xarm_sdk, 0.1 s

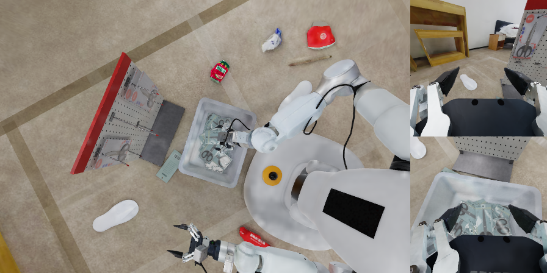R 433 -70 190, 61 17 -78, 27 -96 0, 95. L 451 365 394, 98 18 -11, 18 -98 0, 95. Camera 465 -18 1184, 1 -4 -100, -93 -37 0
right.set_servo_cartesian([433.3, -69.9, 189.9, 179.6, -39.1, 15.8])
right.set_gripper_position(845)
left.set_servo_cartesian([451.0, 364.7, 393.8, 178.2, -83.5, 12.3])
left.set_gripper_position(850)

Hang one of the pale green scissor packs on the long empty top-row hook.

right.set_servo_cartesian([423.1, -81.4, 167.5, 179.2, -33.5, 17.1])
right.set_gripper_position(850)
